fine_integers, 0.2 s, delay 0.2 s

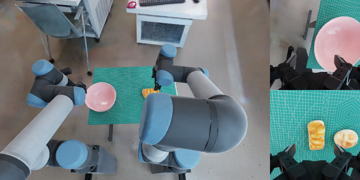R 425 -146 135, -2 14 -99, -100 -9 1, 85. L 327 304 170, 5 -21 -98, 25 -94 21, 85. Camera -84 -38 973, 48 1 -88, 0 -100 -2
42470,-14637,13545,-22455,20602,1635,8486,32712,30388,17049,29031,3772,283,8455

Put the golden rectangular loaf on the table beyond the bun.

42480,-14670,14093,-22450,20582,1574,8500,32771,30532,17632,28975,3760,382,8466
